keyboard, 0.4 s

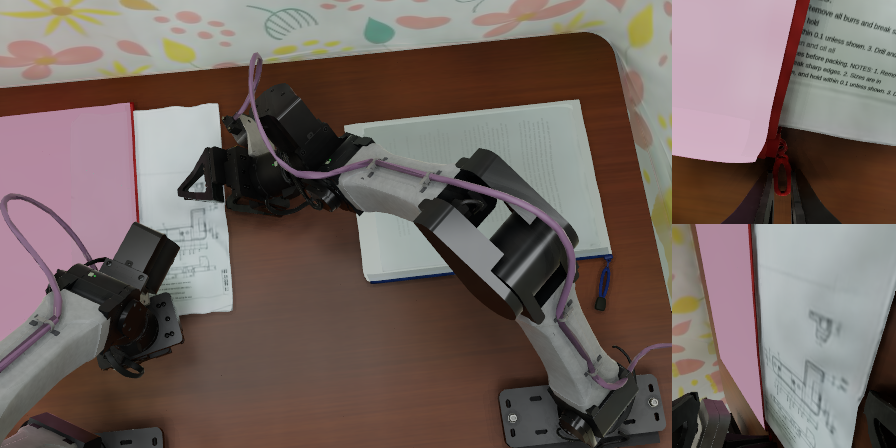R -164 972 293, -83 54 -12, 54 84 8, 87. L -238 1004 104, 2 100 -7, 94 1 33, 8. Camera 1018, 0 97 25, 100 0 0

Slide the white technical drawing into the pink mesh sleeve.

R> a11 s1 L> x8
